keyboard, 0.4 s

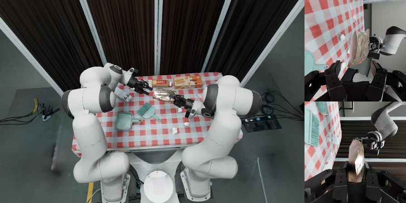R 118 1066 653, -92 0 40, 0 -100 0, 29. L -32 1039 690, 86 41 -31, 40 -91 -9, 60. Camera 1236, -1 86 51, 100 1 0

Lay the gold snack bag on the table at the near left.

R> f1 w1 x1 L> d33 f11 s12 k3 l11
